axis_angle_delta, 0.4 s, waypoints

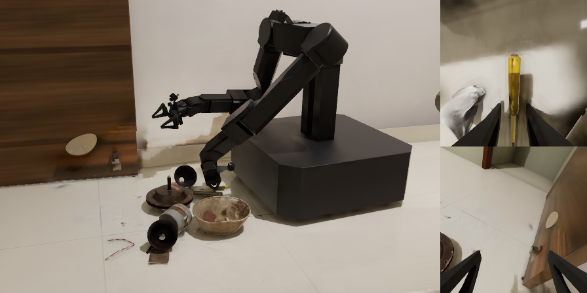R 516 -275 294, 95 15 -28, 24 -91 33, 79. L 314 -117 19, -30 -29 -91, 14 93 -35, 29. Camera 960 1679 902, -33 -88 -34, -94 35 0

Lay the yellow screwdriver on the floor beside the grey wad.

right position: 0.0 0.0 0.0; gripper: 8.0
left position: 0.3 0.4 1.4; rotation: -0.95 0.29 -0.11 0.2; gripper: 3.0
